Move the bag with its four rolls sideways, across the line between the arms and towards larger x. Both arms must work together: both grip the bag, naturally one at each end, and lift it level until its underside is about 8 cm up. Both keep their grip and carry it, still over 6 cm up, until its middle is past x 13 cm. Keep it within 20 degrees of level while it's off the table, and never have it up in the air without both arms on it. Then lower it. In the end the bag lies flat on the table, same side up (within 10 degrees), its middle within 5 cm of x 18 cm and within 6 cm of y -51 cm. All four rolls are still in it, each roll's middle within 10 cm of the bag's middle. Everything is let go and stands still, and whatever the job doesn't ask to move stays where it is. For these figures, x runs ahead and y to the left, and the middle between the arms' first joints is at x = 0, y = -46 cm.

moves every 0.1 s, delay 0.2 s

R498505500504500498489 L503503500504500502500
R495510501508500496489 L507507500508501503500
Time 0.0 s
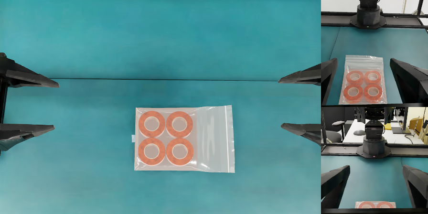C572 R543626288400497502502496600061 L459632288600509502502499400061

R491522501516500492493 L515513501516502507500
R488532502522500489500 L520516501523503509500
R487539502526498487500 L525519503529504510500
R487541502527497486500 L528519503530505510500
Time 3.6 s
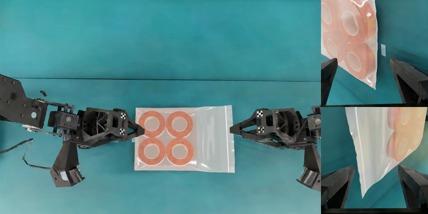C572 R540688291422562501438422499051 L484692290572569499431572502061

L505490501499499497500
L505490502499499497500
L505490501499499497500
L505490502500499497500
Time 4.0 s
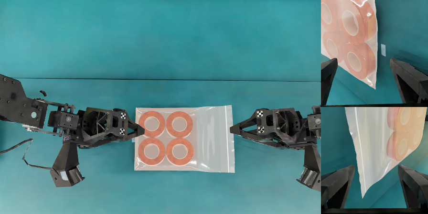C572 R540688291422562501438422499051 L484692290572569499431572502061

L505490502500498497500
L505490502500499497500
L505490501499499497500
L505490501499499497500
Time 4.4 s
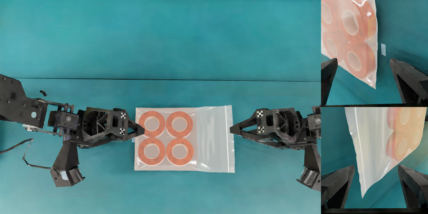C572 R540688291422562501438422499051 L484692290572569499431572502061

L505490501500499497500
L505490501499499497500
L505490501499499497500
L505490501499499497500
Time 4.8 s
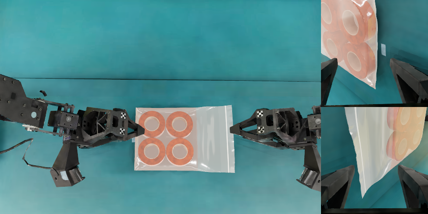C572 R540688291422562501438422499051 L484692290572569499431572502061

L505490502500499497500
L505490502500498497500
R500503499 L507494500500499497500
R500508497 L509500498499499497500
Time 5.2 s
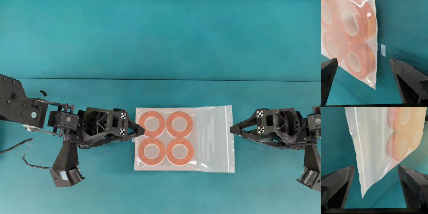C572 R540688291422562501438422499051 L484692290572569499431572502061

R500512496 L510504498499499497500
R500514496 L510505496499500497500
R499514497 L511503496500500497500
R498513498 L508505496
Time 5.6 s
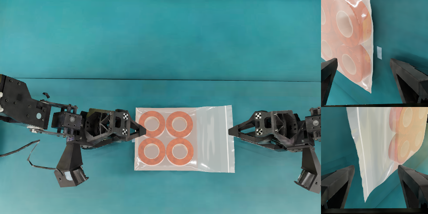C572 R539690290421562501438421500051 L485695290573568500432573501061

R497510499 L506503496
R497507499 L504500497
R495505500 L503497497
R494504500 L504496497
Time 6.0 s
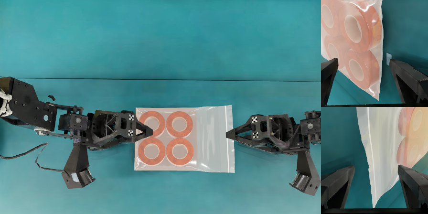C572 R539694290422563501437422501051 L488695290575566500434575501060

R494503499 L505496497
R495503500 L508495497
R497503499 L509495497
R498502500 L509496497
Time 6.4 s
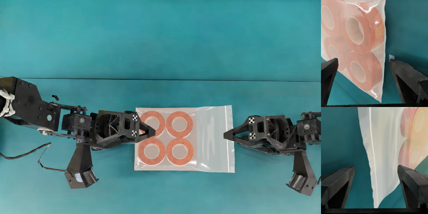C572 R537695290421562501438421501050 L490695290574568500432574502060

R499502500 L509495496
R499502499 L509495497
R499502500 L508495497
L507493497
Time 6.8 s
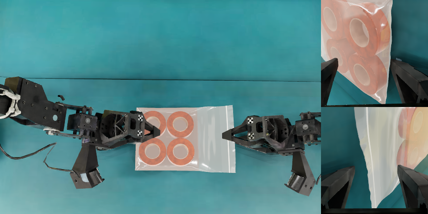C572 R537695290421561501439421501049 L493695290574568500432574502060

L505493497
L504493497
L503493497
L503494497
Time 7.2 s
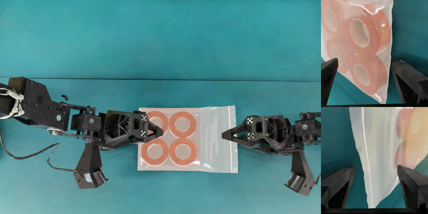C572 R537695290421561501439421501049 L493695290573568500432573502060

R500500500500500500500 L500500500500500500500
hold
L500498500
L500496500
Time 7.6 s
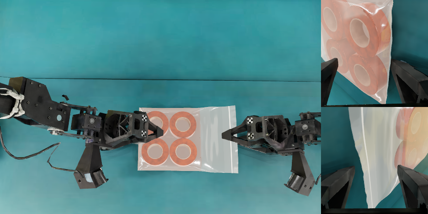C572 R537695290421561501439421501049 L494695290573568500432573502060

L499496501
L499495501
L499495500
L499495501
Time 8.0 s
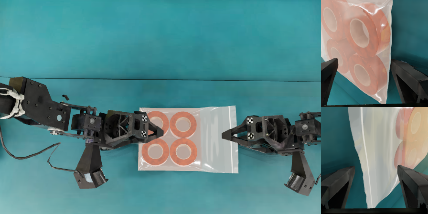C572 R537695290421561501439421501049 L494695290573568500432573503060

L499496501
L499496501
L499495500
L499496500
L499495501
L499495501
L499495501
L499495500
R500500500500500500460 L499495500499499500460
R500500500500500500460 L499495500499499500460
R500499500500500500463 L501493501499499498460
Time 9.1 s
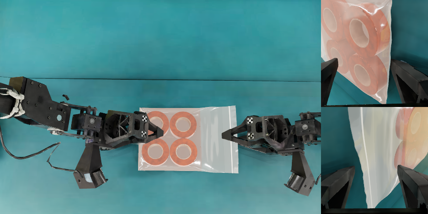C572 R537696290422562501438422501037 L493695290572569500431572503048

R500499500500500500483 L502492501500499498471
L502492500500499498477
R498498500 L502491500500499498477
R499498500 L502491501499499498478
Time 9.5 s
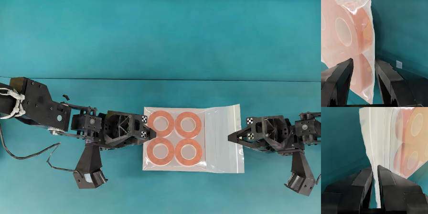C572 R537696290422563501437422500001 L493696290572570500430572503022

R499498500 L502491501
L501492500
L502491500
L501492500
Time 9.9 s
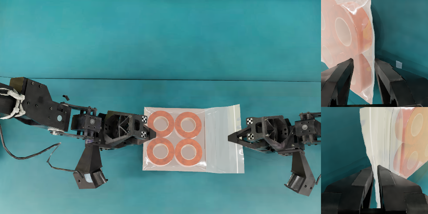C572 R537696290422563501437422500001 L493696290572570500430572502022

R499498501 L502491500
R499499500 L501492500
L502491501
L502491501
L501492501
L502492500
L502491500
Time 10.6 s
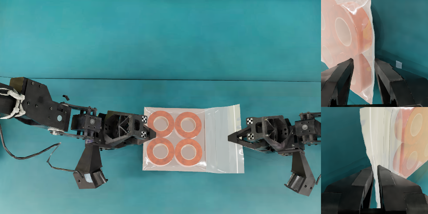C572 R537696290422562501438422500001 L493696290572570500430572502022

L502491501
L502492500
L502492501
L502491500
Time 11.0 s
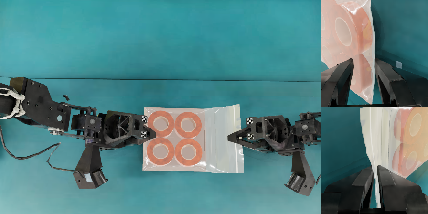C572 R537696290422562501438422500001 L493696290572570500430572502022

L502491500
L502491500
L502492500
L502491501
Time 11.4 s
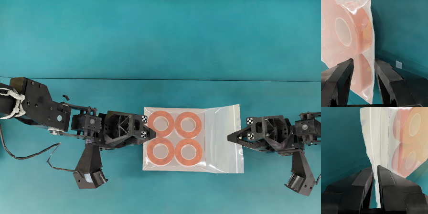C572 R537696290421562501438421500001 L493696290572570500430572502022

L502492500
L502492500
L502492500
L502492501
L502492501
L502492500
L502492500
R500494500500500503500 L502486500500500497490
R500487500500500505500 L502480500500500495490
R501475500500500509500 L502468500500500492490
R504467500500500512500 L503459500500500490490
R506463503500500514500 L503454503500500489490
R506462506500500515500 L502454506500500490490
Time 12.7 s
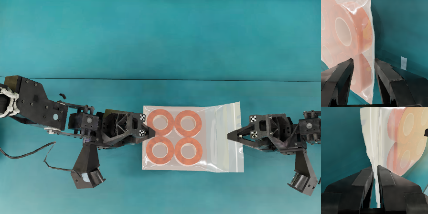C572 R536690290417556501444417500001 L493692290574568500432574502022

R505470518500500512500 L501461518500500491490
R504478528501500508500 L500469528500500493490
R503489538501501504500 L500480539501500495490
R503497542 L500486543502500496490
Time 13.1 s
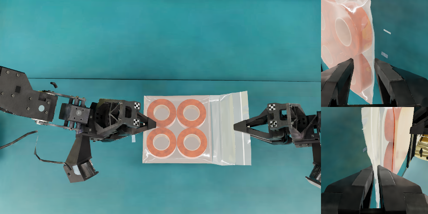C572 R537677293409541500459409500001 L493680293579561499439579501022

R501500535 L501489536502501497490
R500502535 L501491536
R500502537 L502494538
R500501539 L502495539
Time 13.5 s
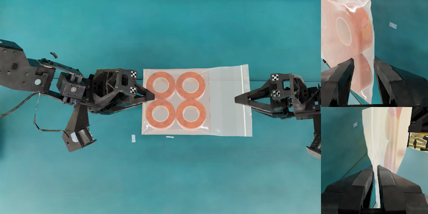C572 R537675307408539500461408500001 L492677307581559500441581500021

R500501540 L501495540
R500502541 L501495541
R500501535 L502494535
R500505534500500498500 L502498533
